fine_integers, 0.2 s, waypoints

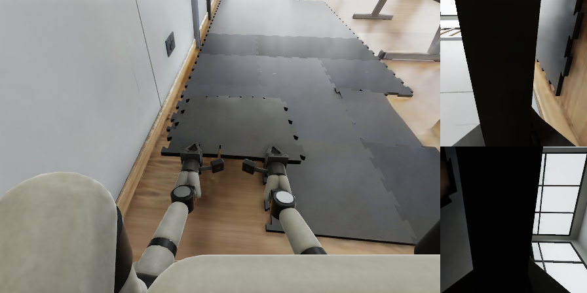R 602 -127 189, 100 -6 -5, 5 0 100, 19. L 617 152 189, 100 -6 -5, -5 1 -100, 18. Base. Camera 64 60 753, 70 0 -71, 0 -100 0
60214,-12658,18886,12711,12008,11397,1886,61715,15198,18859,-12108,12971,-12230,1764,0,0,0

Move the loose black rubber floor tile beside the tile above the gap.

60212,-12635,18876,12710,12021,11407,0,61710,15214,18858,-12114,12975,-12225,0,751,717,-18
